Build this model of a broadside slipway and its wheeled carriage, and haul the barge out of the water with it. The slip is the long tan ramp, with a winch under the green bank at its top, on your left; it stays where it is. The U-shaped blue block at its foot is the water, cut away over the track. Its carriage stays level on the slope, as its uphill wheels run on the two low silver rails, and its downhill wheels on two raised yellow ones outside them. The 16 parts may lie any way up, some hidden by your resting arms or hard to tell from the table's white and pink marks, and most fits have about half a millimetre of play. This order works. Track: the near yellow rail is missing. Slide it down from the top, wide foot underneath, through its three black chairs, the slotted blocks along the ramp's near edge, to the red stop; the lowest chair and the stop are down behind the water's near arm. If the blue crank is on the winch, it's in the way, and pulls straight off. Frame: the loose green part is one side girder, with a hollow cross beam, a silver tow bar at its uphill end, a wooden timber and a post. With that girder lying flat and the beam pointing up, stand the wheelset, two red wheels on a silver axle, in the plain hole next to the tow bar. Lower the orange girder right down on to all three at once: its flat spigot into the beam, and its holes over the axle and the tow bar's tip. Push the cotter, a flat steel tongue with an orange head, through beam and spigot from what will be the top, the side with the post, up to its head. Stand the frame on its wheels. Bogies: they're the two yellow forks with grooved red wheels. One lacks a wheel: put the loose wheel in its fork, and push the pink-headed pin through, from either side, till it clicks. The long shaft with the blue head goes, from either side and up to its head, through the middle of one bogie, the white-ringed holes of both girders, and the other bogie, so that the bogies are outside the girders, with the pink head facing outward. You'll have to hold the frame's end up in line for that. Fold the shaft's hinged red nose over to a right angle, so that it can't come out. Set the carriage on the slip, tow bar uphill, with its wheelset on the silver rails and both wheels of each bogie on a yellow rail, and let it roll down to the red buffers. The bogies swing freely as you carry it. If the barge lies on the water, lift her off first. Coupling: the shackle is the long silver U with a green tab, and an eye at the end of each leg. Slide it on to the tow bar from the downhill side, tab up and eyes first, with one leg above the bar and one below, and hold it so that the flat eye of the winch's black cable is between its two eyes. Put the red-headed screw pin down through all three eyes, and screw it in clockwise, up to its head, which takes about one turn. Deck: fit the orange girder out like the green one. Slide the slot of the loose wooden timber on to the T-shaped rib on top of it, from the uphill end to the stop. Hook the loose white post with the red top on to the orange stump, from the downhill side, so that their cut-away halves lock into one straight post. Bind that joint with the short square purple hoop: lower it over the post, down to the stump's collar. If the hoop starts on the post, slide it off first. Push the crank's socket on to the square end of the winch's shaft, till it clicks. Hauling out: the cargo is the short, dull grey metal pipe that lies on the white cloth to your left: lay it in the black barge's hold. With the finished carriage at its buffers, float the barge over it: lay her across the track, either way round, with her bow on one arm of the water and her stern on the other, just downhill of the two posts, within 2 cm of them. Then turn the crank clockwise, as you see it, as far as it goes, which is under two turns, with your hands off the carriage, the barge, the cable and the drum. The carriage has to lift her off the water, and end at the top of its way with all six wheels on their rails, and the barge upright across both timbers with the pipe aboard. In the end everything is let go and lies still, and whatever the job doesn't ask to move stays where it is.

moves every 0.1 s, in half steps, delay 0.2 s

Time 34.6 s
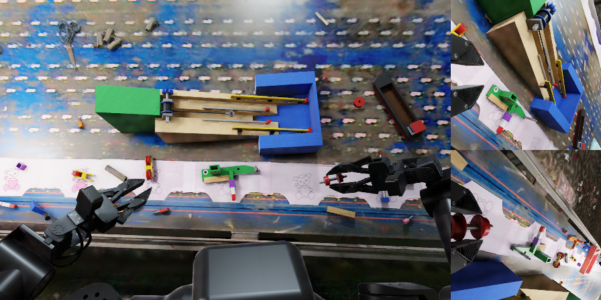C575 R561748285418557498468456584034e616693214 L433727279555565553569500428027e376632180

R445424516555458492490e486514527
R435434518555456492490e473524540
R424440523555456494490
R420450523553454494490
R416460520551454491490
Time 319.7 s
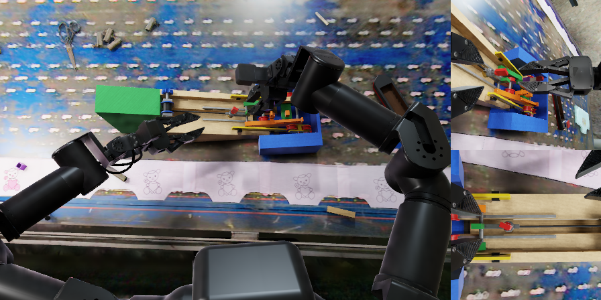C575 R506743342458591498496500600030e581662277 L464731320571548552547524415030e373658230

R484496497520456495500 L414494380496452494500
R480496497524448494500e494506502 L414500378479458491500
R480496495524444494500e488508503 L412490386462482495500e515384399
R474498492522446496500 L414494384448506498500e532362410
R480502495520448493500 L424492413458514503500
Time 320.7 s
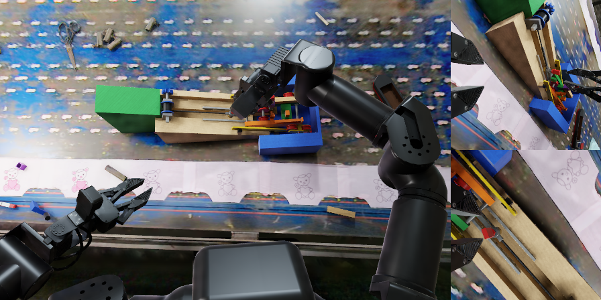C575 R498741341467595501421472555030e575660280 L433726279555564553569500428030e375625189

R484496503514464495500e464502506
R488496501510474497500e472506504
R490498497504488500500
R492500497
R496502498
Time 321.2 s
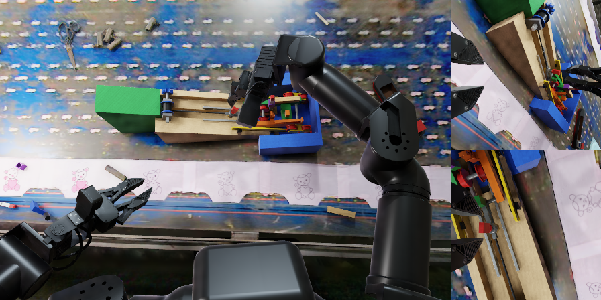C575 R496740342471596503408471527030e567660281 L433727279555564553569500428030e375625189

R496502498
R496502498
R496500498
R496500498
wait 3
R492520499
R486540501
R484552497
R484552497
R492532497
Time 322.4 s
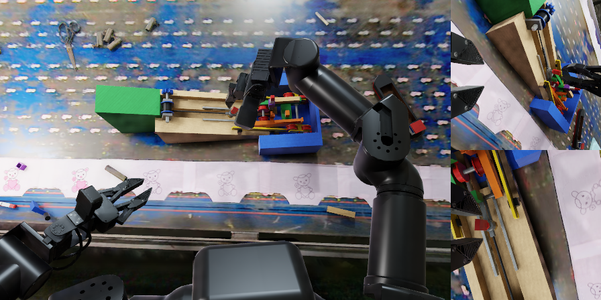C575 R493745342470595503408470527030e564661281 L433727279555564553569500428030e375625189

R496512498
R500500500498500500479
R498500498498500500479
R500502500500500500484
R500502500500500500494
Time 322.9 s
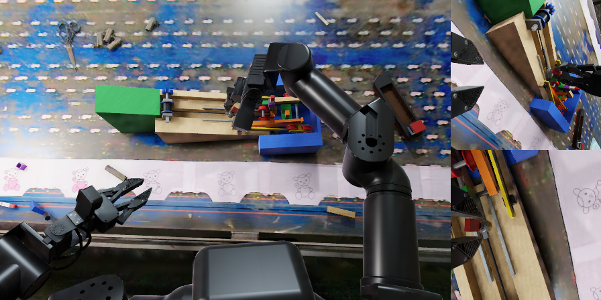C575 R492749342470595502408471528017e559664281 L433727279555564553569500428030e375625189

R498502498500500500494
R498500498500500500494
R498500498500500500504
hold
hold
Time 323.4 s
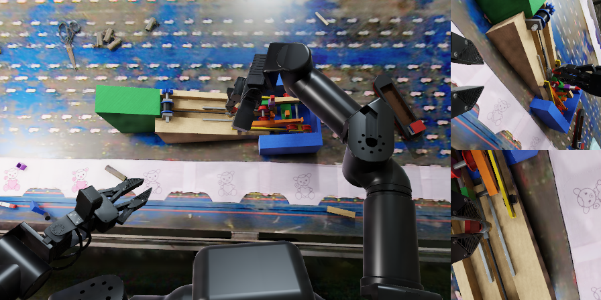C575 R492749342470595503409471528017e560664281 L433727279555564553569500428030e375625189

R500502498500498500490
R500502498486542499504
R498502500472586498500
R500502496466606502500
R498502494464612502500e521536487
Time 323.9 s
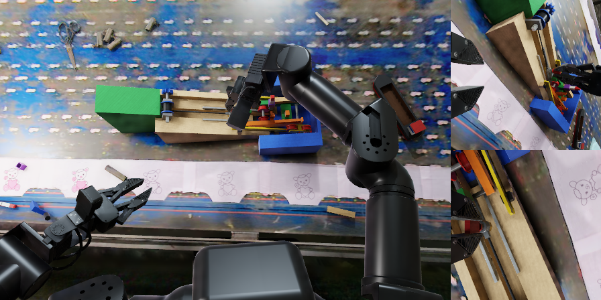C575 R492749342472596502418475552017e562666280 L433727279555564553569500428030e375625189

R498502496462616499500e493536489
R498502496460620501500
R498500496460622499500
R498500496462620499500
R496500498476572498500e444510496
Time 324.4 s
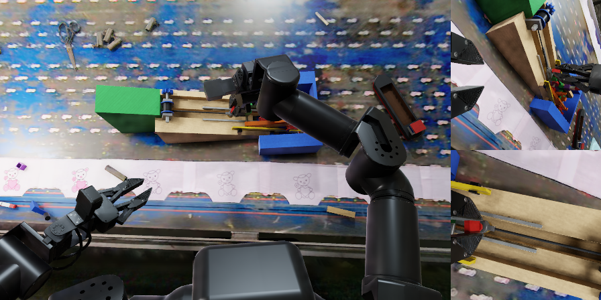C575 R493750342473596498494500600017e562671279 L433727279555564553569500428030e375625189

R496500498492522499500
hold
hold
R498500500500500502514
R498498502500500502511
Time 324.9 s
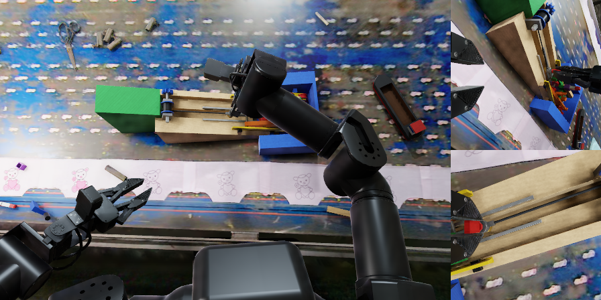C575 R492750341473596497526510596017e556672278 L433727279555564553569500428030e375625189

R500500502514458501508
R502500502528416502500
R514504499532400498500
R516502501534400498500
R512502503534400498500
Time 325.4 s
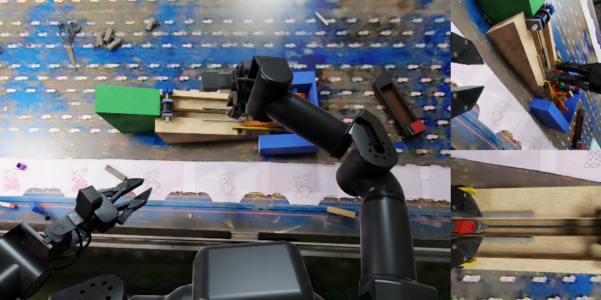C575 R491749341471596499477494597026e561672278 L433727279555564553569500428030e375625189

R514502505532402498500
R514500507534400498500
R510498507536396500500
R506498504522432500500
R508498503508470497500e468494504
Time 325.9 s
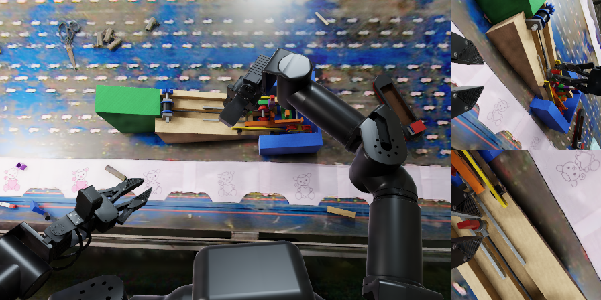C575 R491750341469595502413471541026e564668279 L433727279555564553569500428030e375625189

R506498506502496498479
R498498500500500502479
R502502498500500500485
R502500500
hold
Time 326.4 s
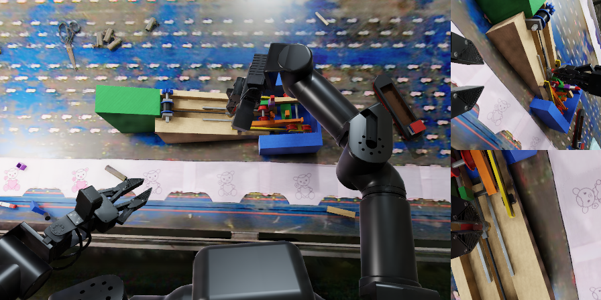C575 R492750342470595502408471528008e559667280 L433727279555564553569500428030e375625189

hold
hold
R500500500486542499500
R500500500472586498500
R500500498466606500500
R500500498464612500500e519538483
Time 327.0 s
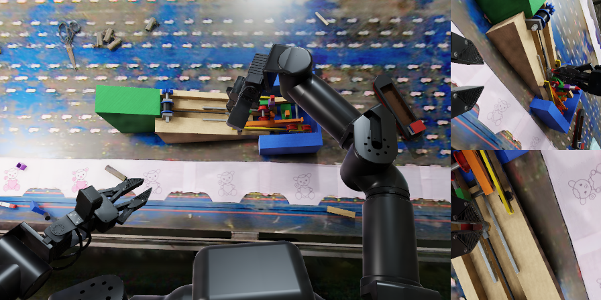C575 R492750342472596501418476552008e561669279 L433727279555564553569500428030e375625189

R500500498462618499500e493536487
R500500498462622499500
R500500498462624499500
R498500498462624499500e418508498
R498500498474578498500e440504498
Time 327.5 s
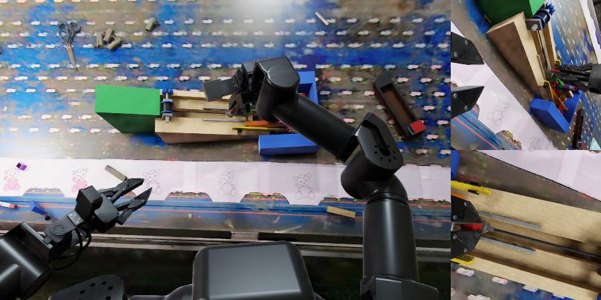C575 R492750342473596498492499600008e561675277 L433727279555564553569500428030e375625189

R498500498490530499500e472500500
hold
hold
hold
R500500502500498500520
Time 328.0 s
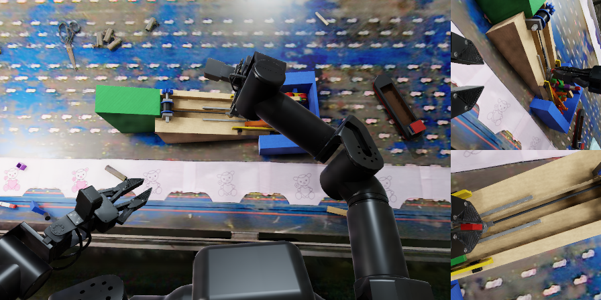C575 R492750341472596497526510596008e554676277 L433727279555564553569500428030e375625189

R500498502500498500520
R502498502514456499516
R500498502528414500506
R512504501534400498500
R514504501534400498500
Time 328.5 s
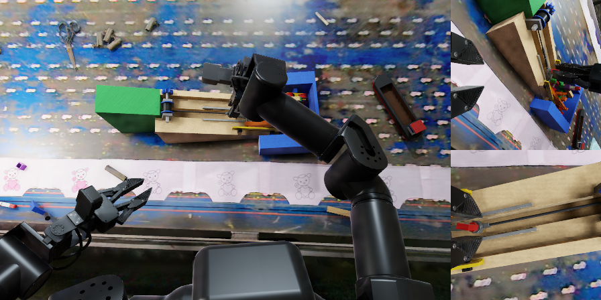C575 R490749342472596498495500600026e558675277 L433727279555564553569500428030e375625189

R512502501532400498500
R512502505532400498500
R512500507536398500500
R510498507536394500500
R508498503522430498500
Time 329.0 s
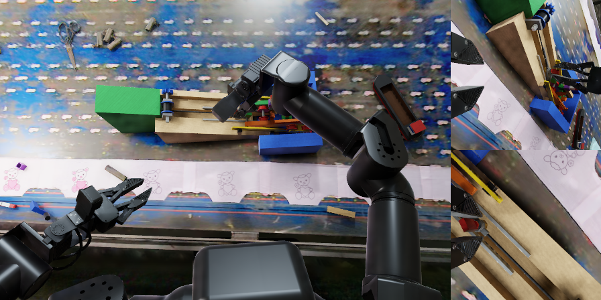C575 R491750341470595502421474556026e564672278 L433727279555564553569500428030e375625189

R510496501510466497500e468484506
R506496504504494498484
R500500502500500500484
R504504500500500498487
R498502500500500500494
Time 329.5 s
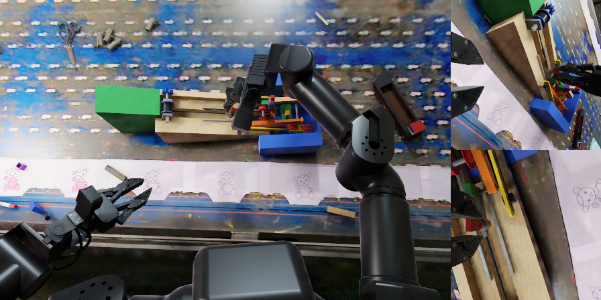C575 R492750342470595502408471527017e558668280 L433727279555564553569500428030e375625189

R498502500500500500494
R500502500500500500494
R500502500486542499504
R500502500472586498500
R500502498466606500500
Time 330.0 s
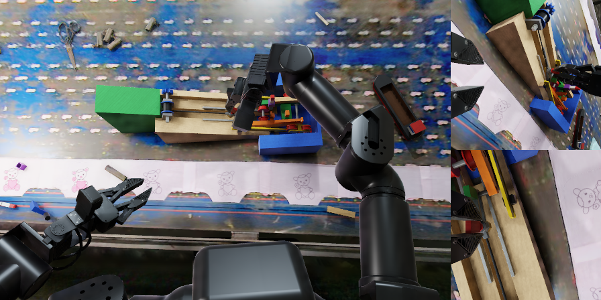C575 R492750342471596502411473537017e560669279 L433727279555564553569500428030e375625189

R498502496464612500500e517542481
R498502496462618499500e489538485
R498502496462622499500
R496502496460624499500
R496500496460626499500e414506498
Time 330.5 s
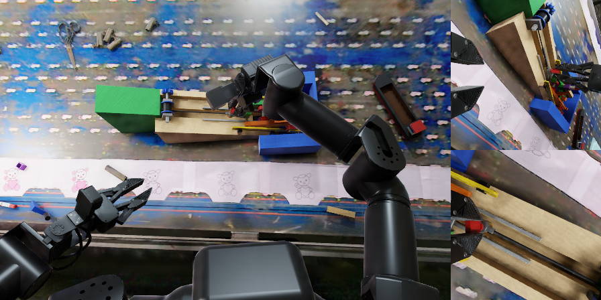C575 R492750342473596499471493596017e562676277 L433727279555564553569500428030e375625189

R496500498476580500500e438500500
R494500498490530499500e472498500
hold
hold
hold
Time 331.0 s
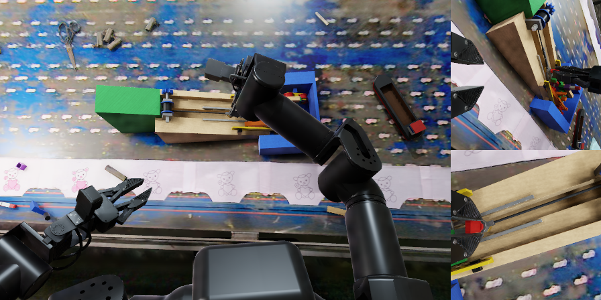C575 R492750342473596497526510596017e553677276 L433727279555564553569500428030e375625189

hold
R498498500502500500514
R498498500502500500511
R502500500500500500508
R506504502
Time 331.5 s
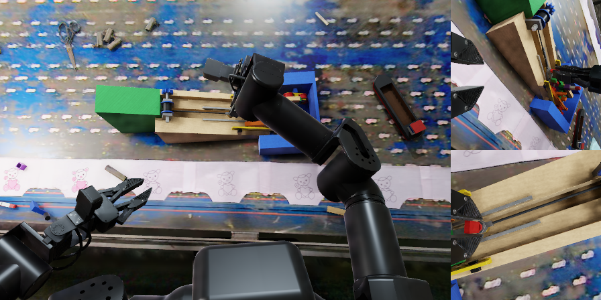C575 R491750341472596498525510596025e552677276 L433727279555564553569500428030e375625189

R506504502
hold
hold
R502500500514458501500
R502500500528414502500
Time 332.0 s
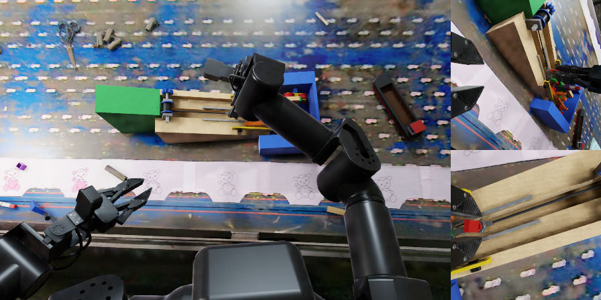C575 R492750342473596497525510596026e555677276 L433727279555564553569500428030e375625189

R514504499532400498500
R516504501532402498500
R514502503534402498500
R518502507534402498500
R516502507534400500500
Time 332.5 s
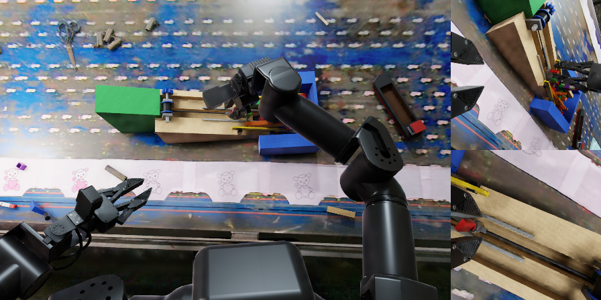C575 R490750341471596500443483580026e563675277 L433727279555564553569500428030e375625189

R511500509536396500500
R508498505522432500500
R510496503510468497500e469482508
R508496507502496498479
R500498502500502502479
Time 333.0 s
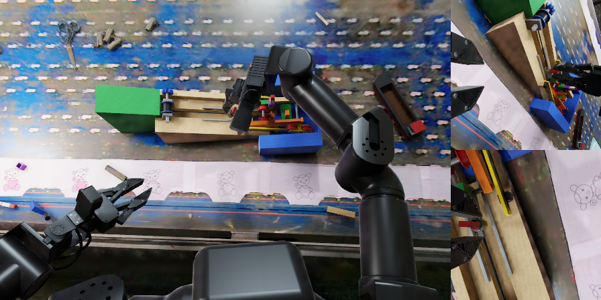C575 R492750342471596502408471527026e559669280 L433727279555564553569500428030e375625189

R500502498500500500485
R502502500
hold
hold
hold
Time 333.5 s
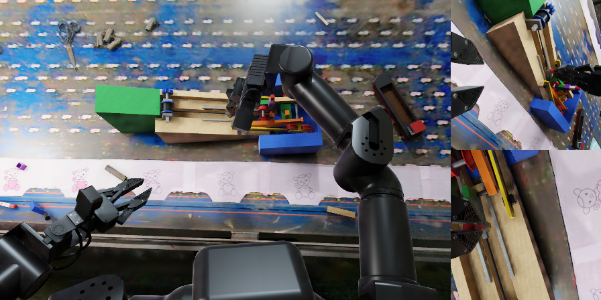C575 R492750342471596503408471527008e559670279 L433727279555564553569500428030e375625189

R500502500490530499500
R500502500482558499500
R500502498478568502500
R500502498478568502500
R500502498478568500500
R500502500480568501500
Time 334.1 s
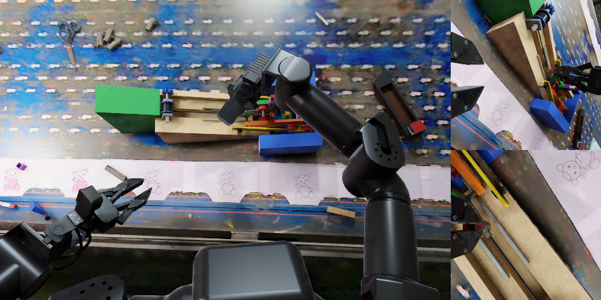C575 R492750342472596501430479568008e564674277 L433727279555564553569500428030e375625189

R500502500480568501500
R498502500478568500500
R498500500478566500500
R498500500478566499500
R498500500478568499500
